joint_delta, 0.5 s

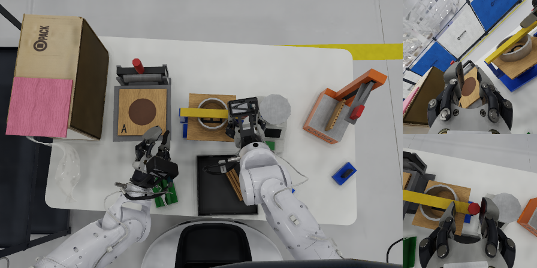R joints -60 -83 56 -98 -85 26 44, 493 -72 178, 82 11 -57, 14 -99 0, 50. L joints 52 -42 -23 -98 86 44 5, 439 138 217, 93 -37 2, -29 -75 -60, 28. Camera 300 40 983, 17 0 -99, -3 -100 0

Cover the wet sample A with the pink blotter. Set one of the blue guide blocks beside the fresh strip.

R432566504377507485538499 L597512413609608616645501
